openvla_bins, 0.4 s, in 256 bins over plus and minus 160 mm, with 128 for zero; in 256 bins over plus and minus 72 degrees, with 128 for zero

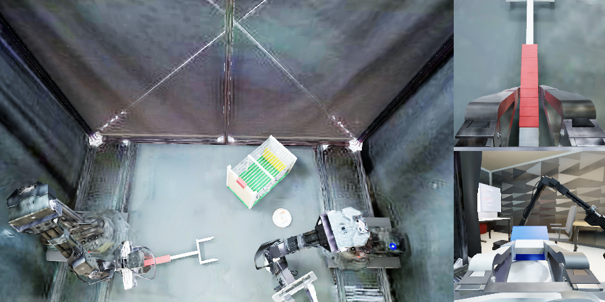R 253 489 845, 48 71 -52, -88 41 -24, 38. L -274 405 1030, 68 17 71, 22 88 -43, 19. Camera 1144, 2 -44 -90

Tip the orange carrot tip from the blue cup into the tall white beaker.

126 126 136 112 137 124 114 128 128 128 128 128 128 0
